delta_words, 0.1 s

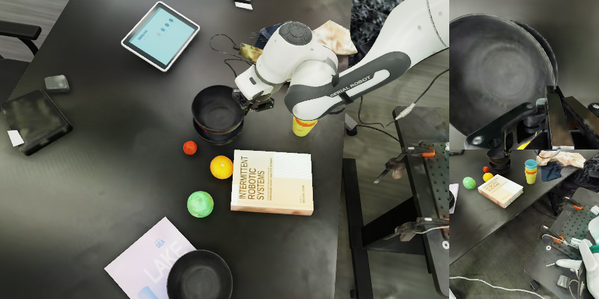R 64 838 546, -26 97 5, 95 26 -16, 3. Camera 976, 0 90 44, 100 0 0

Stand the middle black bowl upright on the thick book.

R right 1 up 7 near 5 tipright 1 close 3
